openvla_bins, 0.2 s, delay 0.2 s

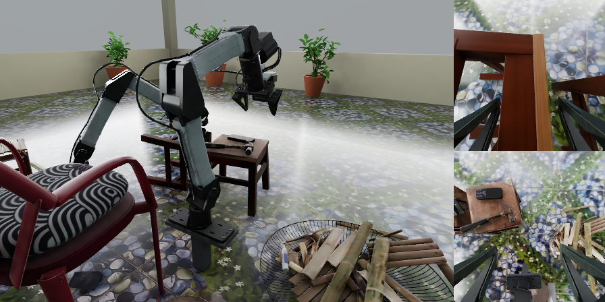R 106 -137 892, 24 66 71, 84 22 -49, 98. L -135 -43 1328, 22 49 84, 91 21 -36, 89. Camera 661, 0 -93 -37

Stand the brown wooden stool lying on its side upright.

128 128 128 128 128 128 255 128 127 128 128 128 127 69
